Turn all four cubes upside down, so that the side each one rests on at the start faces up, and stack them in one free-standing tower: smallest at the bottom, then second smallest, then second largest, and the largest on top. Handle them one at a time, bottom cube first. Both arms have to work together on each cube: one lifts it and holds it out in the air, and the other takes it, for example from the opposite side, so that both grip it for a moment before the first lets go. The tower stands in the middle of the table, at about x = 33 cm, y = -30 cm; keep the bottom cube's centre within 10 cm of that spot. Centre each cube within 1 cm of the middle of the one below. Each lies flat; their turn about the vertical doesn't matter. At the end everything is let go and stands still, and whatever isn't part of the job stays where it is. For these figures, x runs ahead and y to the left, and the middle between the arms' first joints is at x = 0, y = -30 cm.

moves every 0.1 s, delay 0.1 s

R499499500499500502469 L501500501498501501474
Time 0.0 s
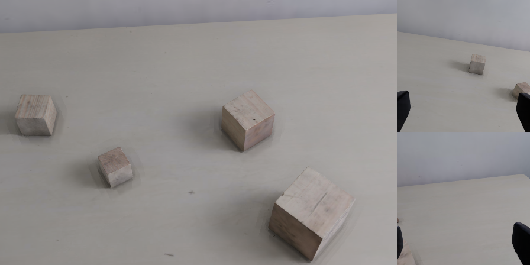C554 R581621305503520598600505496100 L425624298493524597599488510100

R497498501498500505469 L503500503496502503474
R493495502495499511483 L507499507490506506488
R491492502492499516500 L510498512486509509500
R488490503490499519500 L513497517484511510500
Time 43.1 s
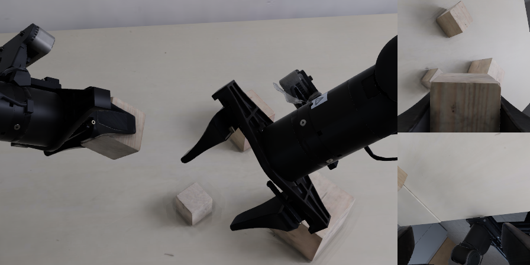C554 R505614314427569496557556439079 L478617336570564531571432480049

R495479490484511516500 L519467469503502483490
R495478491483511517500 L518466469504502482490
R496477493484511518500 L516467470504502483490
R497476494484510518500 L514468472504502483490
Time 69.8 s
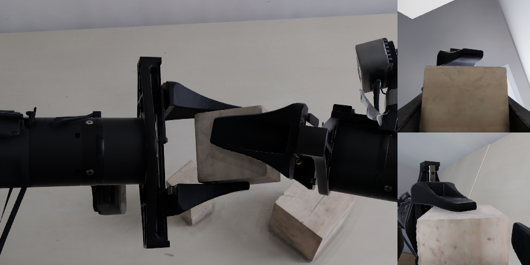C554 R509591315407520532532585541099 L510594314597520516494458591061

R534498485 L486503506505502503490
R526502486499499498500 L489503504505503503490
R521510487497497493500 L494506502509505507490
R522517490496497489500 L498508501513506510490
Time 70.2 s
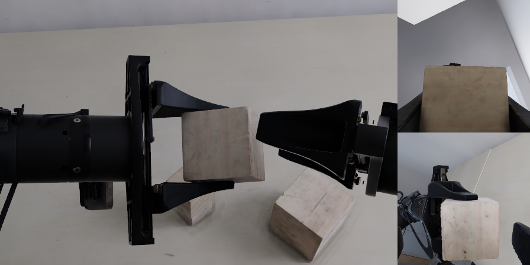C554 R518588313407518533532585542099 L507596315596523515497455589061

R520527495496496483500 L499510503518508513490
R515533498496494479500 L499512505520508514490
R513538502496494475500 L499513506520508514490
R515542505495494474500 L499514506520508514490
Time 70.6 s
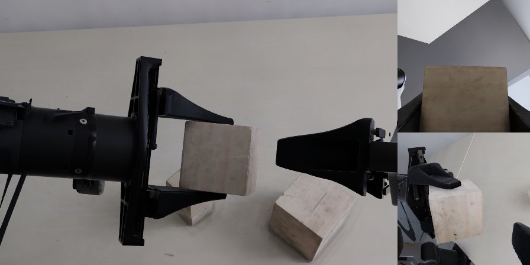C554 R523594311410535527544580542099 L506600315593534512511441580061

R517544507496494473500 L498513507520509514490
R519543506497494474500 L497513508521509514490
R520543506498493474500 L497513509521510514490
R521543507499493474500 L496513510521510514490
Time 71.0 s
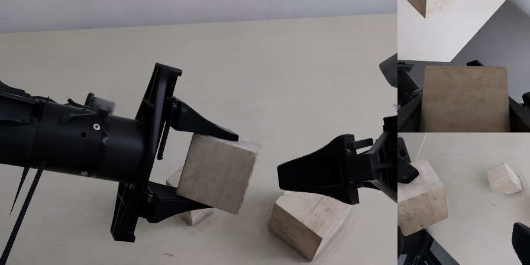C554 R528606314422559521561566544099 L506604315588546510530429564061

R522542509500492474500 L496513512521510514490
R523541511501492474500 L495513512521510513490
R522539512502493475500 L495513513521511513490
R521537514504493477500 L495512514521511513490
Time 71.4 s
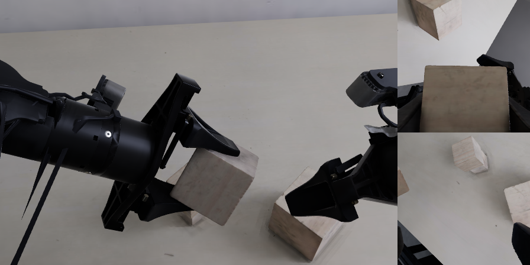C554 R534619316439578513571547552099 L505609316581558509549424544061

R519534515504493479500 L494512515521511513490
R518532516505493480500 L494512516521511512490
R516529516505493482500 L494511517521512512490
R514527516506493483500 L495511518521512512490
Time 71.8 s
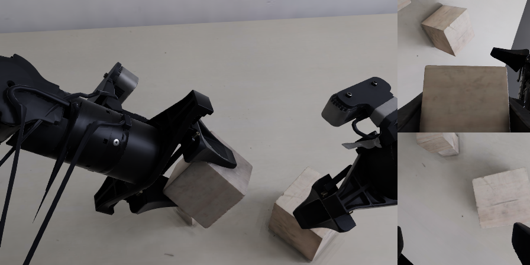C554 R538629320456589511574529560099 L503614318574567510564426520061

R512524515506493485500 L495510518520512512490
R510522515506494486500 L494510519520512512490
R509520514505495487500 L494510519521513512490
R508518513505495488500 L495510520521513512490
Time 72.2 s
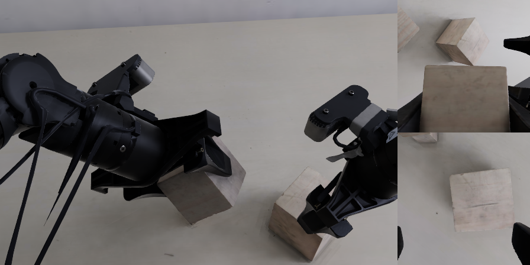C554 R541636323469594513572515567099 L502619321566574513575434496061

R507515511504496491500 L495510521521513511490
R505512510504497492500 L496510522521513511490
R504510509504497494500 L496509522521514511490
R504508508503498495500 L497509522521514511490
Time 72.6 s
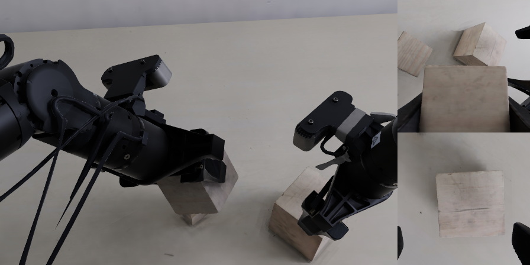C554 R542641326476596514570507571099 L501623325558580518580448471061

R504508508503498495500 L497508523520514511490
R504508507503498495500 L497508523520514511490
R503506506503499496500 L498508523520515511490
R503504505502500497500 L498508524521515511490
